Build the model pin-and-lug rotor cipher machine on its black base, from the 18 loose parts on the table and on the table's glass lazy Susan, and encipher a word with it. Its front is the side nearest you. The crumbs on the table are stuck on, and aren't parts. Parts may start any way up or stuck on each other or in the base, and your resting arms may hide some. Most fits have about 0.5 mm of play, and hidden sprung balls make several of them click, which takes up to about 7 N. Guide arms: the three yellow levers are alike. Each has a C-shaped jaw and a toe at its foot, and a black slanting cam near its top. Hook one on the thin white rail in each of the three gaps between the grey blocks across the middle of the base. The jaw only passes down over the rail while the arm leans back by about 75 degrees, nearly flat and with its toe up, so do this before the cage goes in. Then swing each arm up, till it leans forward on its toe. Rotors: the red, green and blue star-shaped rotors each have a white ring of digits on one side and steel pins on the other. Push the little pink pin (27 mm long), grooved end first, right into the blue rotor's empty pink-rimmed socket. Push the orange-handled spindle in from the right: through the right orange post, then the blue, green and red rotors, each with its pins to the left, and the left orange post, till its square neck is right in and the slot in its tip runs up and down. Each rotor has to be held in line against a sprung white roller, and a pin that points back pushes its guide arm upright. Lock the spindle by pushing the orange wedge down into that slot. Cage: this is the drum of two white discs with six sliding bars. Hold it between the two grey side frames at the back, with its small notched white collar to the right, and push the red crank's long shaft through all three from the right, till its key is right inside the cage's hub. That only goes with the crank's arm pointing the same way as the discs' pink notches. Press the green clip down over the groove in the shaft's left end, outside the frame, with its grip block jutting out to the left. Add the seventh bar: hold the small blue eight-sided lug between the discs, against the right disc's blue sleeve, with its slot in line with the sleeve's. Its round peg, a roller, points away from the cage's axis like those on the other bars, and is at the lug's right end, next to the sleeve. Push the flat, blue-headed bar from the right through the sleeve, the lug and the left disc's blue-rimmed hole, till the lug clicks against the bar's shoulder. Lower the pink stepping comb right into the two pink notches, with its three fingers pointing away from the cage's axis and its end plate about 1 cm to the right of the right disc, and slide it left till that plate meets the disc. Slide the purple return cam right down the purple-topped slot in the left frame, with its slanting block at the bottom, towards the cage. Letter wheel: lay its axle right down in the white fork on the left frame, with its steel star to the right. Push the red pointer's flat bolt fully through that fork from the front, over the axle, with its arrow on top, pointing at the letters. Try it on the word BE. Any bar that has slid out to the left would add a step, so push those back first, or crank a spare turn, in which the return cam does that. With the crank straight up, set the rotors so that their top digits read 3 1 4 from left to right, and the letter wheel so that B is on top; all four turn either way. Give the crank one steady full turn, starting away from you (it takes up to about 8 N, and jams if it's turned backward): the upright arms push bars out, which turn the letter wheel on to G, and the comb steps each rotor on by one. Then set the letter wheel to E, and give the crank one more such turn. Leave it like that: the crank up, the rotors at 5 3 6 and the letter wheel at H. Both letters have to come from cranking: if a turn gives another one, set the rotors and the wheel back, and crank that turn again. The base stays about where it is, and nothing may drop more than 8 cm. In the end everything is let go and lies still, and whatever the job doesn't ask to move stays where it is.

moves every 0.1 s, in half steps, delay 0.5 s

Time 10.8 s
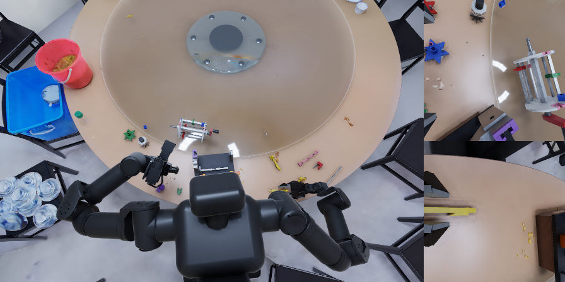C571 R591811285435576502503500600034e613722218 L440763316498592538590518461107e376712257

R500500502500500500465
R500500502500500500465
R500500500500500500478
R500500500500500500492
R500500500500500500492
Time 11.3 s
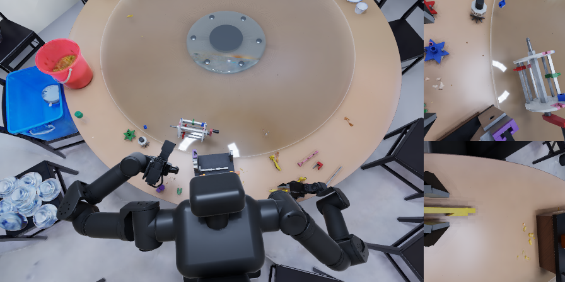C571 R590811285435576502503500600034e613723218 L440763316498592538590518461107e376712257

R500500500500500500492
hold
hold
hold
